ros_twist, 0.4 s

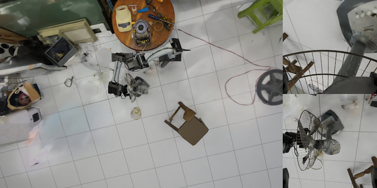R -106 59 159, -4 11 -99, 25 -96 -12, 98. L -359 220 -364, -32 -49 -81, 86 22 -47, 98. Camera -254 -6 1320, -8 4 -100, 0 -100 -4

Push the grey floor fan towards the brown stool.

right_twist: {linear: {x: -0.187, y: 0.021, z: -0.150}, angular: {x: 0.01, y: -0.32, z: 0.14}}
right_gripper: {position: 0.098}
left_twist: {linear: {x: -0.038, y: -0.079, z: 0.000}, angular: {x: -0.13, y: -0.01, z: 0.29}}
left_gripper: {position: 0.098}
